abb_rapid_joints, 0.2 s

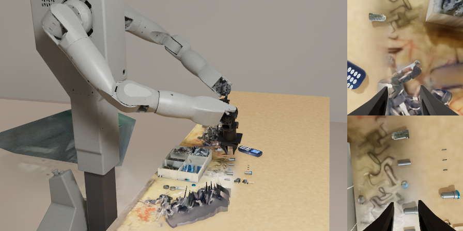R joints -47 -10 58 48 20 -22 66, 678 38 94, -1 31 -95, 100 6 1, 29. L joints 45 50 -71 -81 12 30 51, 583 239 109, 7 -32 -95, -98 -22 0, 38. Torso joints -87. Base. Camera 1058 -1594 874, -35 87 -34, 93 37 0
T_ROB_R: MoveAbsJ [-46.7,-9.6,58.2,48.2,20.1,-21.6,65.9], vmax, fine, tool0;
T_ROB_R: g_MoveTo 28.5;
T_ROB_L: MoveAbsJ [44.6,50.1,-71.3,-81.1,11.8,29.6,50.7], vmax, fine, tool0;
T_ROB_L: g_MoveTo 38.1;
Set_torso [-87.4];
Set_base [0.0,0.0,0.0];

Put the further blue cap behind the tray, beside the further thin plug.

T_ROB_R: MoveAbsJ [-45.1,-13.7,58.3,55.1,20.6,-24.4,67.7], vmax, fine, tool0;
T_ROB_R: g_MoveTo 29.4;
T_ROB_L: g_MoveTo 38.9;
